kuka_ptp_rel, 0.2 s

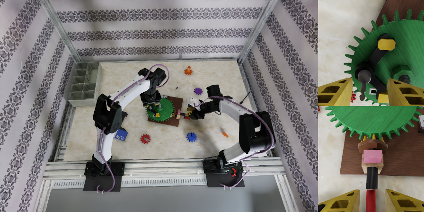R joints 10 87 46 -28 -43 -61, 280 -146 86, 15 72 -68, 98 -21 0, 25. L joints -35 118 105 -75 -1 -50, 319 61 117, 4 0 -100, 22 -98 1, 36. Camera -177 22 957, 50 0 -87, -2 -100 -1

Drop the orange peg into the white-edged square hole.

R: PTP_REL {A1 0.03, A2 0.28, A3 0.38, A4 -0.33, A5 0.05, A6 -0.33}
R: GRIP(24.2)
L: PTP_REL {A1 -0.09, A2 -0.38, A3 -0.46, A4 0.44, A5 -0.20, A6 -0.08}
L: GRIP(35.4)
